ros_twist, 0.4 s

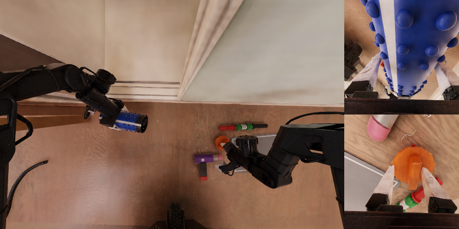R 159 -275 59, -1 2 -100, 77 63 0, 41. L 320 229 137, -51 -19 -84, 86 -20 -47, 76. Camera 357 7 605, -3 0 -100, -1 -100 0

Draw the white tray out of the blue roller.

right_twist: {linear: {x: 0.012, y: 0.100, z: 0.043}, angular: {x: 0.35, y: 0.11, z: -0.14}}
right_gripper: {position: 0.036}
left_twist: {linear: {x: 0.000, y: 0.000, z: 0.000}, angular: {x: 0.00, y: 0.00, z: 0.00}}
left_gripper: {position: 0.036}
